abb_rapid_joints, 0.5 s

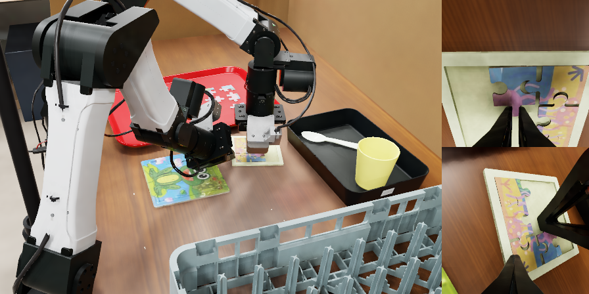R joints 52 117 52 24 22 -29, 334 85 18, 71 33 -63, 70 -45 56, 0. L joints -19 130 97 -58 -1 85, 399 100 16, -1 0 -100, -96 27 1, 7. Camera 101 -631 570, 23 78 -58, 96 -28 0
T_ROB_R: MoveAbsJ [51.8,116.8,51.5,24.2,22.4,-28.9], vmax, fine, tool0;
T_ROB_R: g_MoveTo 0.0;
T_ROB_L: MoveAbsJ [-19.5,129.6,97.4,-58.2,-0.6,85.4], vmax, fine, tool0;
T_ROB_L: g_MoveTo 7.2;

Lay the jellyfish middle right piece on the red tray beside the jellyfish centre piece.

T_ROB_R: MoveAbsJ [52.0,117.5,52.6,22.2,22.7,-28.6], vmax, fine, tool0;
T_ROB_L: MoveAbsJ [-19.6,122.2,97.4,-58.8,-0.7,85.8], vmax, fine, tool0;
T_ROB_L: g_MoveTo 2.4;
